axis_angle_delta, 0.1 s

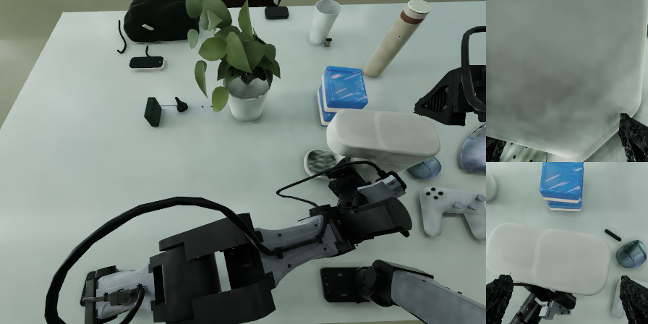R 276 -321 300, 47 3 -88, 1 -100 -3, 93. L 256 -293 59, 80 -47 -38, -60 -67 -43, 93. Camera 84 0 550, 39 0 -92, -2 -100 -1

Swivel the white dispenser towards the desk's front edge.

right position: 0.0 0.0 0.0; gripper: 9.4
left position: -0.4 1.7 -1.4; rotation: 0.59 0.14 0.79 7.4; gripper: 9.4
